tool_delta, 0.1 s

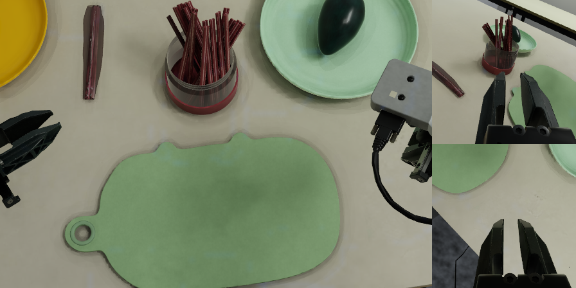R 187 702 261, -29 94 18, 48 -2 88, 14. L -189 707 295, 82 6 58, 57 -22 -79, 16. Camera 833, -2 93 36, 100 2 0

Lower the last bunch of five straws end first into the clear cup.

done
